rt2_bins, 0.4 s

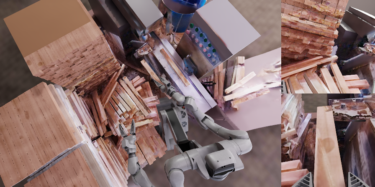R 614 95 60, 78 27 -56, 33 -94 1, 47. L 290 465 147, 95 -1 -33, 10 -94 33, 119. Camera 310 341 1208, 18 -5 -98, -24 -97 0

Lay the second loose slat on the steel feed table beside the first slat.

0 145 88 128 139 133 123 249 128 128 128 128 128 128 3
